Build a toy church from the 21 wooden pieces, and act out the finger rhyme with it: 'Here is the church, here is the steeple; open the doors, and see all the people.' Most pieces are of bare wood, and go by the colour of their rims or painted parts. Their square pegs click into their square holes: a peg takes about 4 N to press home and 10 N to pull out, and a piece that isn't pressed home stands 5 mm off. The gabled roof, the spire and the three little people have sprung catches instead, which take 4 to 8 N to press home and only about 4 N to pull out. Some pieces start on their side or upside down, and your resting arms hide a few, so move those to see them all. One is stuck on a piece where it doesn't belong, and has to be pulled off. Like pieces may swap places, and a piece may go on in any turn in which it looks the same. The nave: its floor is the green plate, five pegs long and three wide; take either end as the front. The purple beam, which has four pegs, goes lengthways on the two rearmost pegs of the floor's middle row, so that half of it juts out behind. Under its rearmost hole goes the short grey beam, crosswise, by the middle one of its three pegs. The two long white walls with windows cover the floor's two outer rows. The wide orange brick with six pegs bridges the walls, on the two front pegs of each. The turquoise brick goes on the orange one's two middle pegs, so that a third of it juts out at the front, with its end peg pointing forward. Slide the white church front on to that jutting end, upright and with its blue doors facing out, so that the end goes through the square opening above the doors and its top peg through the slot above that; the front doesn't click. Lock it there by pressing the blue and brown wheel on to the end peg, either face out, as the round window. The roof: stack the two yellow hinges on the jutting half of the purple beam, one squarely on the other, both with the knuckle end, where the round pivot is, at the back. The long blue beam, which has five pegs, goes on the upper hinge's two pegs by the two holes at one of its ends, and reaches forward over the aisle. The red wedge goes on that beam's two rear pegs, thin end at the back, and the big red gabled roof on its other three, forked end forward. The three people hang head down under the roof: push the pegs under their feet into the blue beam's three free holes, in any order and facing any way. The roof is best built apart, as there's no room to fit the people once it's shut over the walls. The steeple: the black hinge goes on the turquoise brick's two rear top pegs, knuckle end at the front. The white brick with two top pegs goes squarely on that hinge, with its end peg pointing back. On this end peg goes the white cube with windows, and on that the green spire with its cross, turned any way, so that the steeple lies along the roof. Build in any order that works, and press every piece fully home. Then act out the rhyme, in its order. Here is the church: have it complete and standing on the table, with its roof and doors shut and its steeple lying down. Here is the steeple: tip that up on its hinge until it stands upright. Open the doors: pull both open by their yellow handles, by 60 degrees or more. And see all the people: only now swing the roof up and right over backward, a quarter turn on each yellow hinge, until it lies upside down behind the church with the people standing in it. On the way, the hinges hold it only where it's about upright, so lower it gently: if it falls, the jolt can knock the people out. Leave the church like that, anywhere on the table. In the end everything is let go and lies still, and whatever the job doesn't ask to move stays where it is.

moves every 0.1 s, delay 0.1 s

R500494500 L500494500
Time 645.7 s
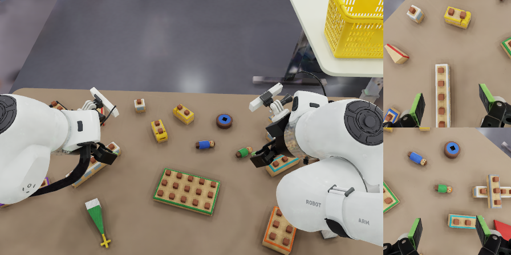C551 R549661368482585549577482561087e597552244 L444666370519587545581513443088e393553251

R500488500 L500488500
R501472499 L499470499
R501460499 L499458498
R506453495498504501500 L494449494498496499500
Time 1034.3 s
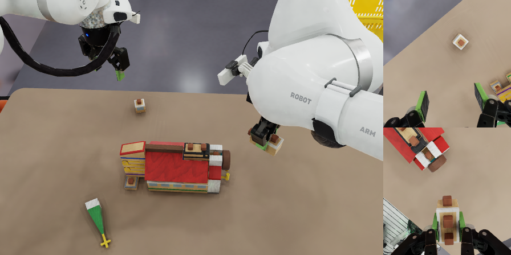C551 R541639355500600500560500580032e595552249 L443650421500600500588500452076e407575306

R472502507500487499490
R472502507500487500490
R472503507500487499490
R472503507500487499490
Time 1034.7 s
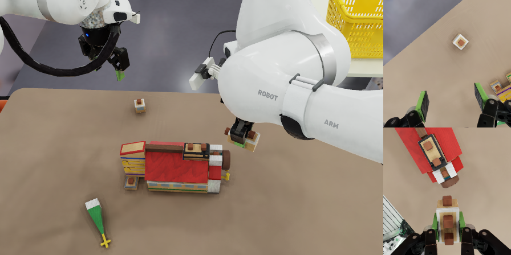C551 R529640357500600500543500590032e591553256 L443650421500600500588500452076e407575306

R472504507500487499490
R473503507500487500490
R473503506500487500490
R473503506500487499490
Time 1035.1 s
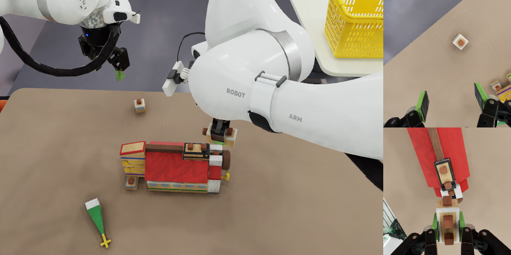C551 R519641360500600500527500596032e587554263 L443650421500600500588500452076e407575306

R483502505500492499490
R487504505500494499490
R488504504501493500490
R485505503501493500490
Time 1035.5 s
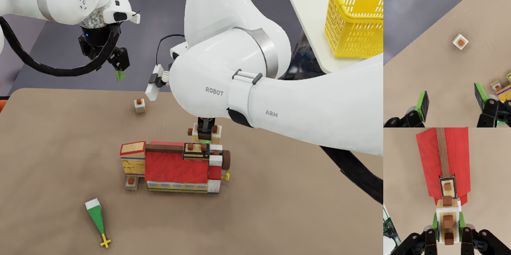C551 R510642361500600499511501599032e583556268 L443650421500600500588500452076e407575306

R489508503501496499490
R496508503500498499490
R497508503
R496507503500498500490
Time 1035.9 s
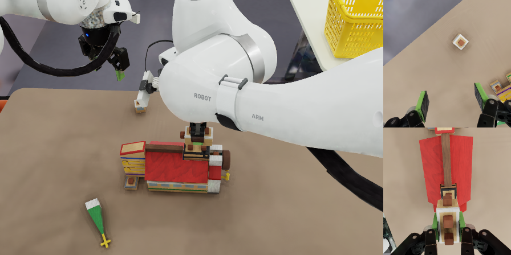C551 R506645362501600500506500600032e582557271 L443650421500600500588500452076e407575306

R497505502
R498506501
R500507501
R500507501
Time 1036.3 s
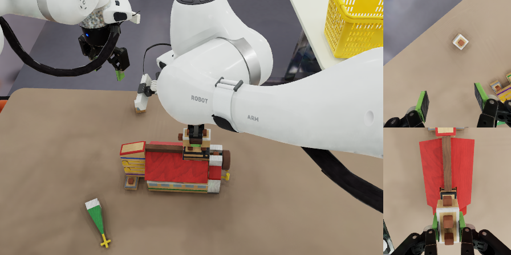C551 R505647362500600499504501600032e581558272 L443650421500600500588500452076e407575306

R500504502
R500501502
hold
hold
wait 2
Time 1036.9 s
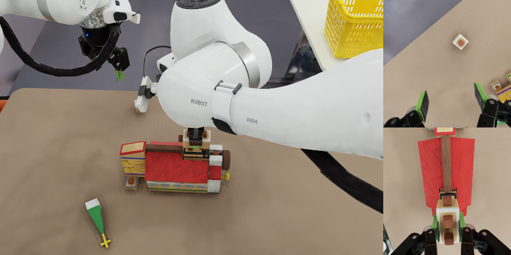C551 R505649362501600499504500600032e581558272 L443650421500600500588500452076e407575306

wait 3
R500501500
R500502500501500501490
R501505500
R501506499
R501505499
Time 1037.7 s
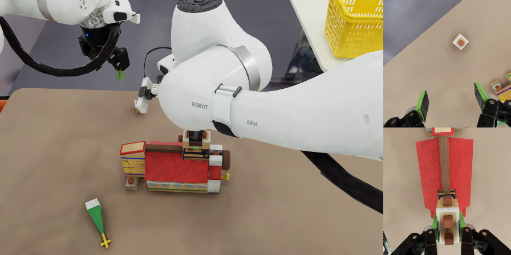C551 R505650363500600501504499600032e581558272 L443650421500600500588500452076e407575306

R500503500
R500505500
R500507499
R501505499
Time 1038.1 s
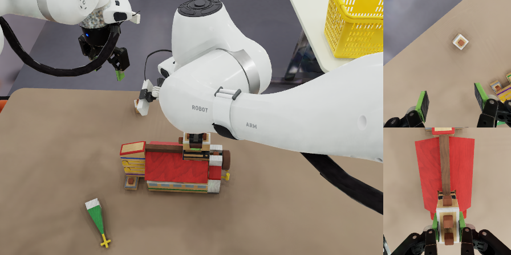C551 R505652363500600501504499600032e581558273 L443650421500600500588500452076e407575306

R501505499
R500505499
R500505499
R501505499
R500505499
R500505499
R500505499
R500505499
R500505499
R500505499
R501505499
R501505499
R500501500
R500498500
R500496500
R501495499
R501496498
R501498498
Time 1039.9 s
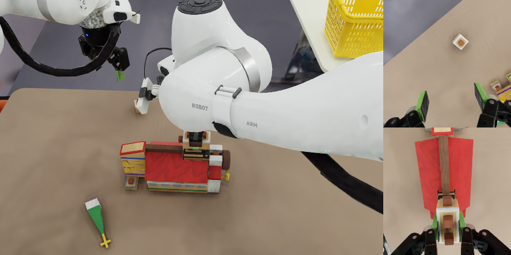C551 R505650363500600501504499600032e581558272 L443650421500600500588500452076e407575306

R501499498
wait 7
R500501500
R500502500
R500502500
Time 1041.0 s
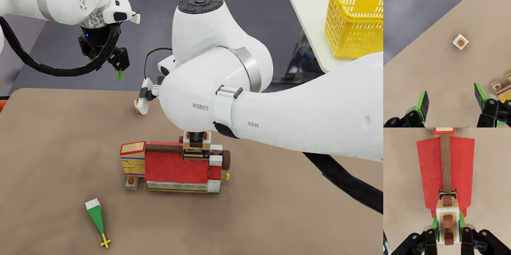C551 R505650362500600500504500600032e581558272 L443650421500600500588500452076e407575306

R500502501
R500503501
R500504501
R499506501
